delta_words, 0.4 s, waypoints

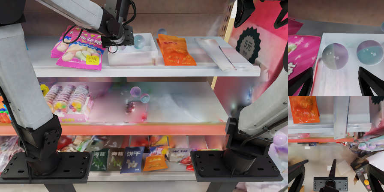R 279 104 443, -2 88 48, 100 2 0, 98. L -101 232 692, -7 44 90, 99 -6 11, 72. Camera 598, 0 60 80, 100 -1 0

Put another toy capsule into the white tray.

R right 0 tipaway 0 open 1 L right 1 up 16 near 3 tipaway 2 open 1
